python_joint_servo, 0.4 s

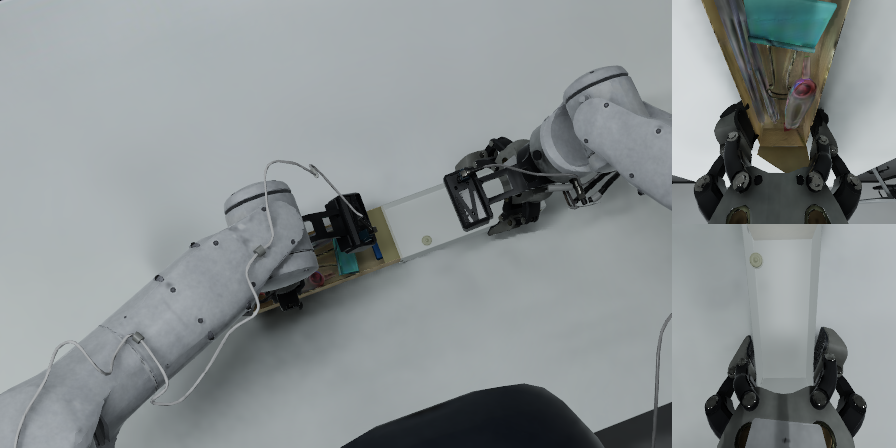R joints -31 -32 14 -81 -58 -57 18, 400 -247 23, 0 50 -87, 100 1 0, 84. L joints 14 -80 8 -71 27 -25 -68, 401 27 21, 0 0 -100, -100 1 0, 76. Camera 196 28 1259, 19 -7 -98, -35 -94 0
right.servo_j([-0.546, -0.562, 0.249, -1.414, -1.009, -0.993, 0.313])
right.gripper.move(0.084)
left.servo_j([0.239, -1.391, 0.143, -1.234, 0.471, -0.435, -1.194])
left.gripper.move(0.076)

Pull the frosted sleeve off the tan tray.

right.servo_j([-0.272, -0.505, -0.122, -1.272, -1.192, -1.000, -0.094])
right.gripper.move(0.073)
left.servo_j([0.270, -1.143, 0.078, -1.418, 0.538, -0.502, -0.905])
left.gripper.move(0.066)
